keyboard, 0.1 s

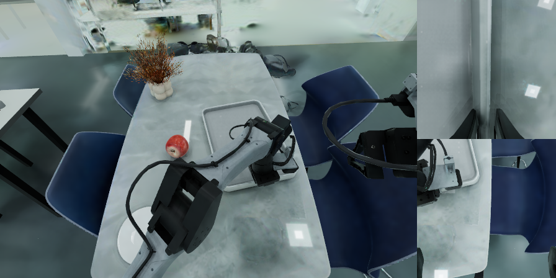R 285 297 192, 1 88 48, 100 1 -3, 98. L 143 584 310, 16 99 2, 21 -1 -98, 15. Camera 616, -4 77 64, 100 5 0

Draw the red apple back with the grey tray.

L> z19
